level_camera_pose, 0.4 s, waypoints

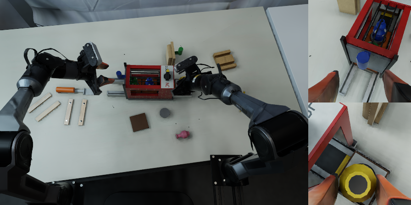R 135 782 358, -24 88 41, 87 1 49, 38. L -148 705 353, 64 71 27, 38 0 -92, 50. Camera 869, 2 94 33, 100 -2 0
R534696339476588541587501549038 L463676338564571527538500408050

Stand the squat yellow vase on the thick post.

R533694341475586544587501549026 L463675338566570526537500407051
